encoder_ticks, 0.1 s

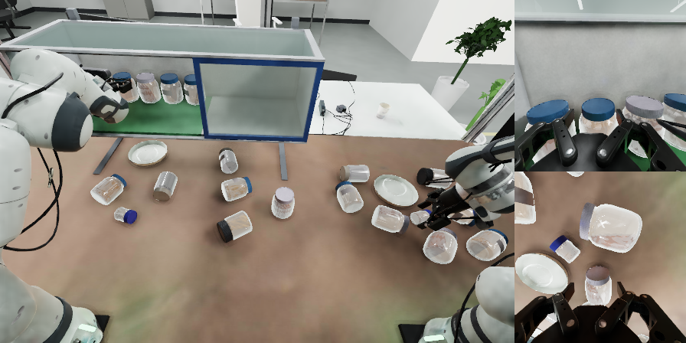R joints -14 -13 4 -164 44 152 64, 367 -561 112, 16 29 -94, -91 41 -3, 88. L joints -28 38 43 -94 -157 143 138, 865 627 346, 99 -7 -9, -7 -100 -2, 87. Camera -144 34 822, 71 -1 -71, 2 -100 3
1890,1905,2095,177,2548,3781,2779,88,1729,2480,2541,979,264,3675,3615,87

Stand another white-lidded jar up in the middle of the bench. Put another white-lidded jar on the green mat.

1890,1905,2095,177,2548,3781,2779,88,1673,2350,2567,815,271,3630,3677,88
